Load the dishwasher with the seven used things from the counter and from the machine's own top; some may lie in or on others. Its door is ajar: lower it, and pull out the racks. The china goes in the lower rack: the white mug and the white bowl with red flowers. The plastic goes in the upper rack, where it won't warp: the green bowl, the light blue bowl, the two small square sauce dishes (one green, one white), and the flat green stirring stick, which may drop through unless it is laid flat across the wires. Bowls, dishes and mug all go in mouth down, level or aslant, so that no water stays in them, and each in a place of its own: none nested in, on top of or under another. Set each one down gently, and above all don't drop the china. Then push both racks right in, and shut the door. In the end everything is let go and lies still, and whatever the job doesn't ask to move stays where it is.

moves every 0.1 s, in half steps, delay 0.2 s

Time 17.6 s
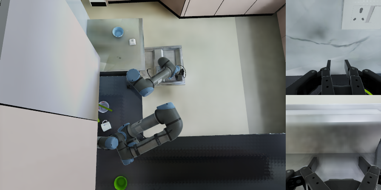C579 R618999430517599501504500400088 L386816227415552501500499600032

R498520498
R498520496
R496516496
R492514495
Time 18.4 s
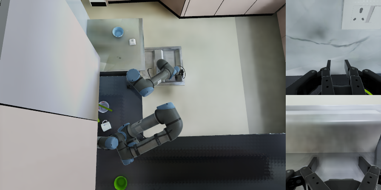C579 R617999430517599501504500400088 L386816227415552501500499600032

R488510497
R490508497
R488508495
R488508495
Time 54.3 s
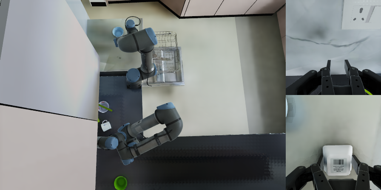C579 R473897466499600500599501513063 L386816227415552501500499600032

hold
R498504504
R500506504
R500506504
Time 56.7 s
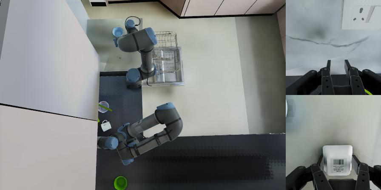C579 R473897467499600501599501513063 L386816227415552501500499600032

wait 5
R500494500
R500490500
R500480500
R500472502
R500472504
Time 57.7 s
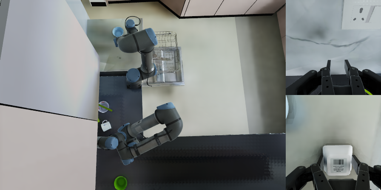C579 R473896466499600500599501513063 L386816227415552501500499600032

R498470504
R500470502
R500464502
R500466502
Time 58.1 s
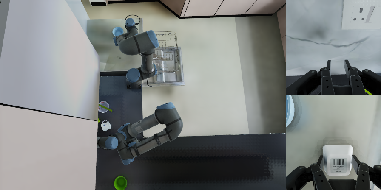C579 R473891466499600500599501513063 L386816227415552501500499600032

R500476504
R500488502
hold
hold
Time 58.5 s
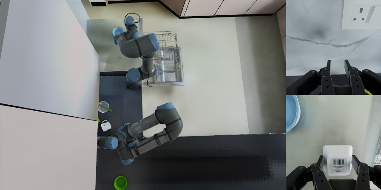C579 R473886466499600500599501513063 L386816227415552501500499600032

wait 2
R512500527504500502490
R553502594514502505490
R619510675528504504490
R696520723538506501490
R649518648526504498490
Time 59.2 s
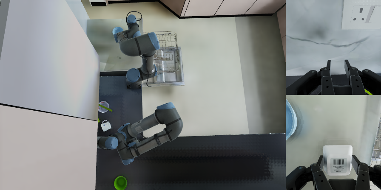C579 R476886472498600503599502513063 L386816227415552501500499600032

R675524625524506496490
R683528604525506492490
R697528603525506492490
R593516541510502495490
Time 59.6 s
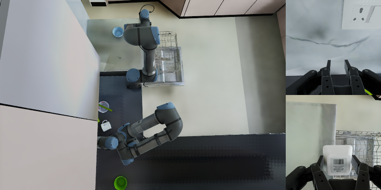C579 R503889502498598521600499510063 L386816227415552501500499600032

R523504510
hold
hold
hold
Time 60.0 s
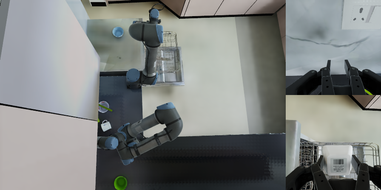C579 R528892515503595531600495507063 L386816227415552501500499600032

R517528481496500500490
R564596429488500501490
R618682346475500506490
R594646373481500507490
R594670322477500512490
R586694260475500518490
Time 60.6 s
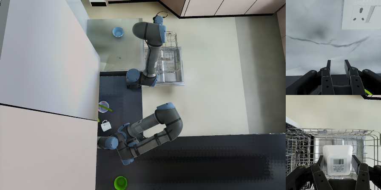C579 R540912499501597523600497507063 L386816227415552501500499600032

R573672281477500516490
R535648278481500519490
R505634270484502523490
R503616294487502519490
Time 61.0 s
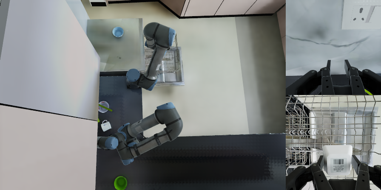C579 R554942463492599509599507507063 L386816227415552501500499600032

R483574350493502518490
R481544404495500512490
R484538417495502510490
R495508482
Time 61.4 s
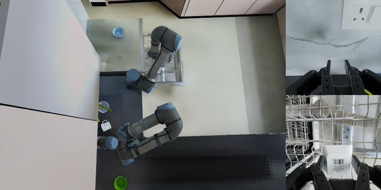C579 R554960430480598502598519505063 L386816227415552501500499600032

hold
hold
hold
L498512480498494496500
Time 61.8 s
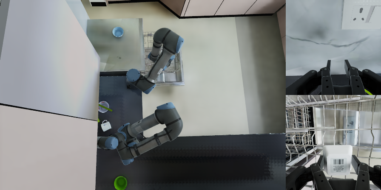C579 R553963424478598501597522504063 L386816227415552501500499600032

L491542427497480484500
L493588353494462467500
L512632286492444449500
L553660245493434435500
L549612331497456454500
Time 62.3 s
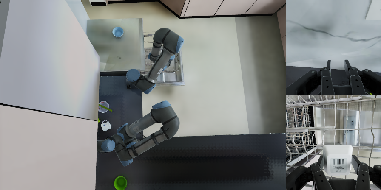C579 R552963423478598501597522504063 L385826210423563487484502599032

L587614334500456450500
L631624331502452440500
L619610352504458446500
L637596388510462449500
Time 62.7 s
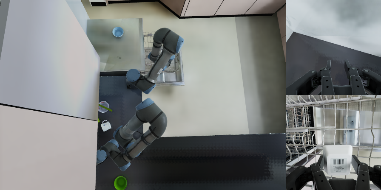C579 R552963423478598501597522504063 L397849175457583465456515589032

L655592407514464445500
L700608397521456433500
L663576442520468447500
L604544472514480469500
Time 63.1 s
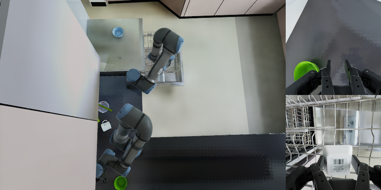C579 R553963423478598501597522504063 L425869152500594465442529576032

L547518489507492484500
L512504497
hold
hold
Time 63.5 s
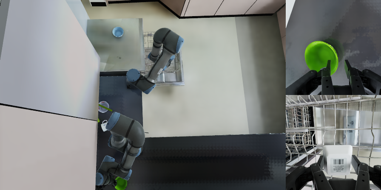C579 R553963423478598501597522504063 L443877146522594474439534572032

hold
R500508500
R500518498
R500526498 L506510502
R500528500 L510522503
R500526500 L514530503
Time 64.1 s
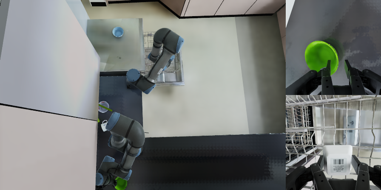C579 R552965423478598501598522504063 L443877146522594474440534572032

R500522500 L510532499
R498518500 L508532497
R500518500 L506532494
R500520500 L506526494
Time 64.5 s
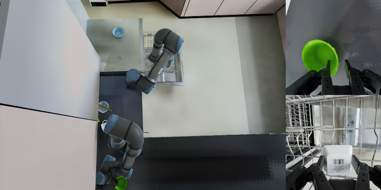C579 R552969423478598501598522504063 L445881146523594474440534572032

R500522502 L506522496
R500518500 L504514498
R500516500 L502508500
R500510500 L500502502500500502468
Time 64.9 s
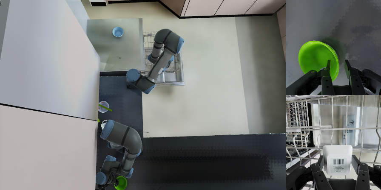C579 R552972423478598501598522504063 L446886145523594474440534572032

R500508500 L500500502500500502468
R500504500500500500525 L500500502500500500468
R500504500500500500525 L500500500500500500484
R500502500500500500525 L500500500500500500494
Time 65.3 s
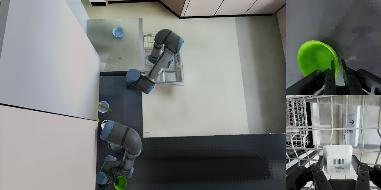C579 R552974423478598501598522504063 L446886145522594474439534572011

R500502500500500500518 L500498500500500500494
R500500500500500500506 L500498500500500500494
hold
R500490500 L500490500
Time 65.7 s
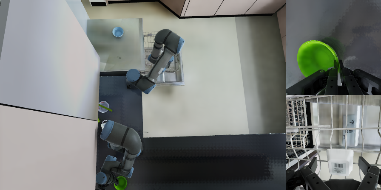C579 R552974423478598501598522504087 L446886145522594474439534572006

R500480500 L500484500
R500470500 L500476500
R500468500 L498472498
R500466500 L500470500
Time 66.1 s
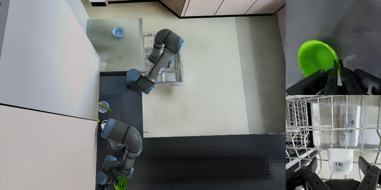C579 R552972423478598501598522504087 L446884145522594474439534572006

R500466500500500500460 L500470498
R500466500500500500460 L500470500
R500466500500500500460 L498468498
R500468500500500500460 L498470500
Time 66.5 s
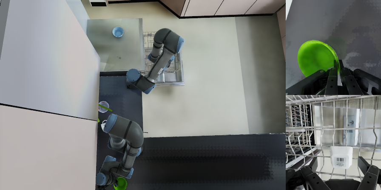C579 R552966423478598501598522504078 L446879145522594474439534572006

R500480500500500500472 L500482498
R500492500500500500483 L500494498
hold
hold
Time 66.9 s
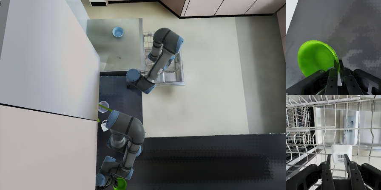C579 R553962423478598501598522504029 L446875145522594474439534572006

hold
hold
R497496508500502502500
R493486534502508506500
R489470569503516510500
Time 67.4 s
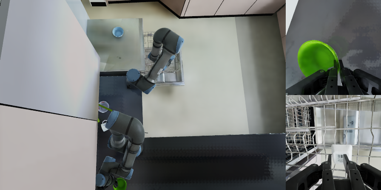C579 R552962423478598501597522504028 L446875145522594474439534572006

R480450607505524516500
R470430632504530520500
R460408653504536526500
R450386665502538530500
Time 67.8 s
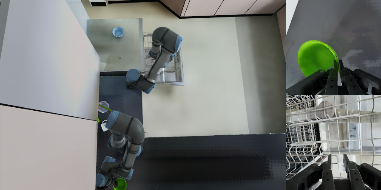C579 R550956436471596505595529494028 L446875145522594474439534572006

R439364670499540536500
R427346667497540538500
R420332658493538540500
R415326642489534539500
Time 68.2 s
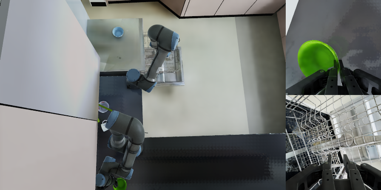C579 R540934465455588515583547472028 L446875145522594474439534572006

R417326624487530539500
R420338602487526535500
R430358581488520529500
R446390556490514521500
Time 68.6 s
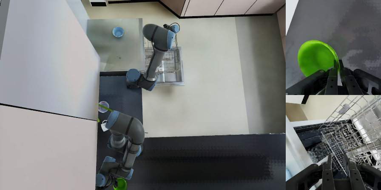C579 R525903490438576521561563452028 L446875145522594474439534572006

R465430534493508514500
R485468515498504506500
R496490506
hold
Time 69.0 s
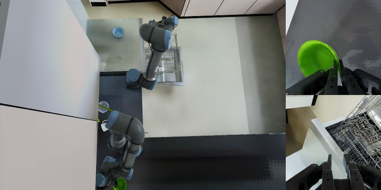C579 R516885500431569522548567443028 L446875145522594474439534572006

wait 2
R490500503498500502500
R467498512487500507500
R432498523473502512500
R397498532459504517500
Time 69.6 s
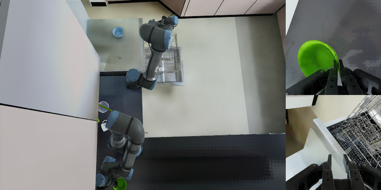C579 R515885500430569521548566442028 L446875145522594474439534572006

R365498534447506518500
R341494532437506517500
R324490527429506515500
R314488518423506510500
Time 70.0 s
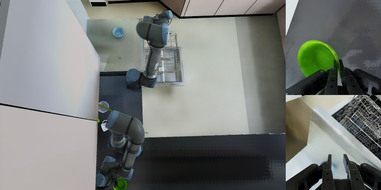C579 R496884506424565505540553425028 L446875145522594474439534572006

R311486508421504504500
R314484496422504498500
R324482487426502492500
R343482480433502489500
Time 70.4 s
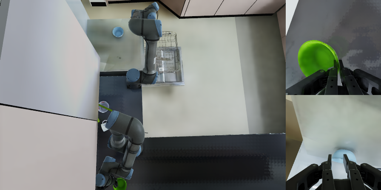C579 R462881509420556479535514407028 L446875145522594474439534572006

R367484480445500488500
R399490480457500489500
R437496487473500492500
R472500494488500495500
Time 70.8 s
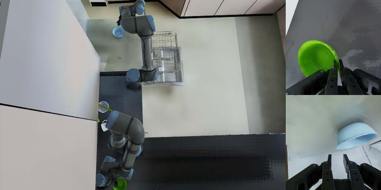C579 R435877505423549458533474409028 L446875145522594474439534572005

R494502500
hold
hold
hold
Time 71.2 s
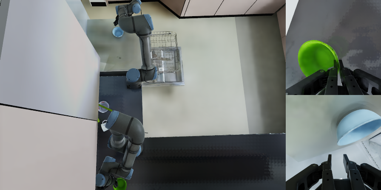C579 R429877504425547454532466412028 L446875145522594474439534572005

R502512496
R507522492
R507524492
R507524492
R503526492
R503526490
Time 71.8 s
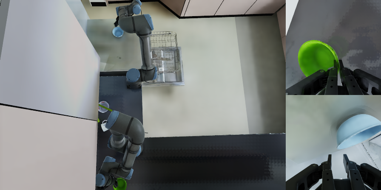C579 R430879503425547454532466412028 L446875145522594474439534572005

R503522492
R502518494
R502516496
R502512496
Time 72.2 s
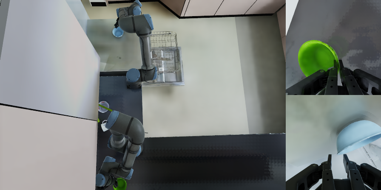C579 R430883502425547454532466412028 L446875145522594474439534572005

R502508498
R502506498498500500472
R502504500500500500472
R502504500500500500474
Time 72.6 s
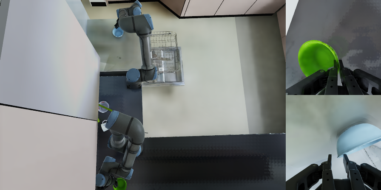C579 R430885502425547454532466412027 L446875145522594474439534572005

R500502500500500500489
R500502498498500500495
R500500498498500500495
R500500500500500500495
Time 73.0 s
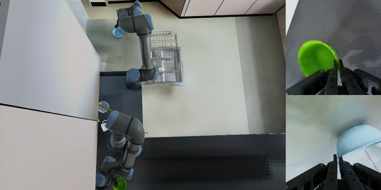C579 R430885502425547454532466412005 L446875145522594474439534572005

hold
R500492500
R500486500
R500474500
R500466502
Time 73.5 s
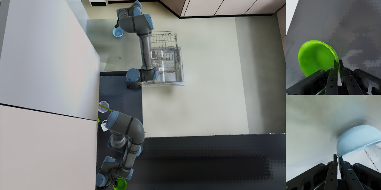C579 R430885501425547454532465412005 L446875145522594474439534572005

R500464502
R500464502
R500464502
R500460502
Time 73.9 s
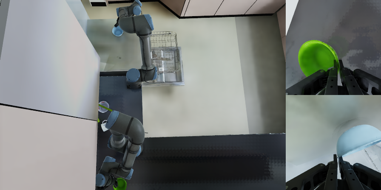C579 R430880501425547454532465412005 L446875145522594474439534572005

R500462500
R500472500
R500484502
R500492502
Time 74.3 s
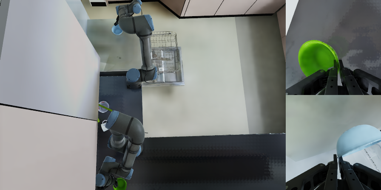C579 R430874501425547454532465412005 L446875145522594474439534572005

R500494502
R500496500
R500496500
hold
hold
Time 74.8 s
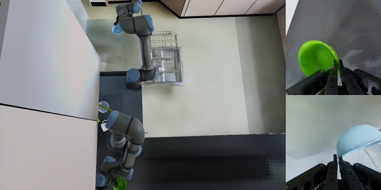C579 R430873501425547454532465412005 L446875145522594474439534572005

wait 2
R516498503504502502495
R559496512516508507495
R623492523535514513495
R685488524553522516495
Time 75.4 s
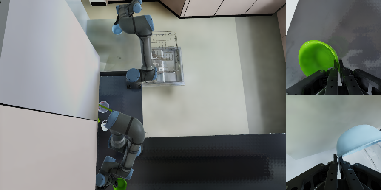C579 R431873501425547454532466412005 L446875145522594474439534572005

R732484511567526515495
R762480489575530512495
R773476464582530502495
R770474436583530492495
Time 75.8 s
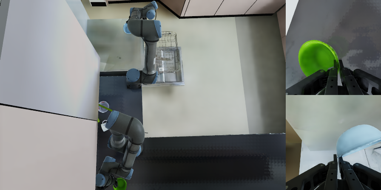C579 R466870505415550483521502402005 L446875145522594474439534572005

R751474412579528484495
R720474398572526477495
R678476399560522476495
R629482413546518477495
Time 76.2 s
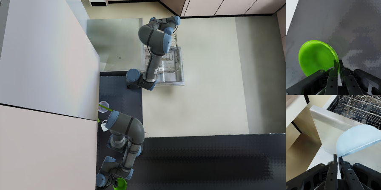C579 R514866493419552526505550413005 L446875145522594474439534572005

R576488444527510484495
R534496474513506493495
R508498495
hold
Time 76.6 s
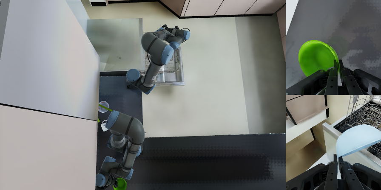C579 R536863479429552547504570429005 L446875145522594474439534572005

hold
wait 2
R500508506502498498495
R501524516508494495495
R499546534519486489495
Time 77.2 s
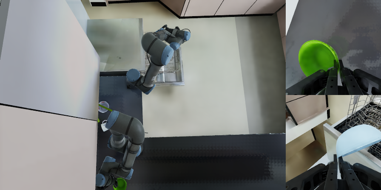C579 R537862478429552548504571430005 L446875145522594474439534572005

R498570550529480486495
R491594562537476483495
R485616567544472479495
R473634566550468476495
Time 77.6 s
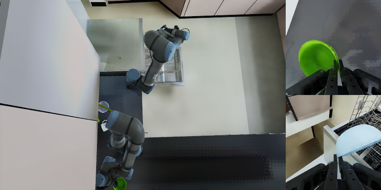C579 R537872485429550549515579440005 L446875145522594474439534572005

R463646559554466472495
R450656548558466472495
R441662534560464472495
R432662519560464472495
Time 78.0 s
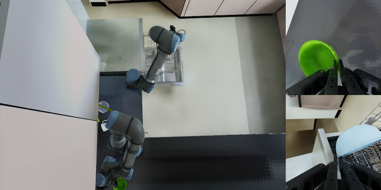C579 R532896496426546550537589473005 L446875145522594474439534572005

R428656501558466472495
R423646486556470476495
R424632474552472478495
R430614469546474481495
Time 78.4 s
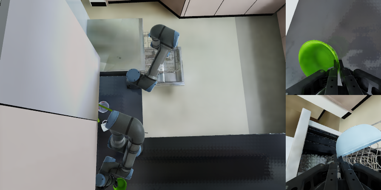C579 R519925499423540549554583516005 L446875145522594474439534572005

R440590467537480485495
R454566470529484488495
R471540480519492493495
R489518491508496497495
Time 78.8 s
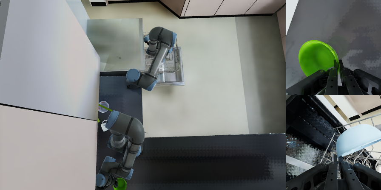C579 R507945493420536548558568546005 L446875145522594474439534572005

R496506500
hold
hold
hold
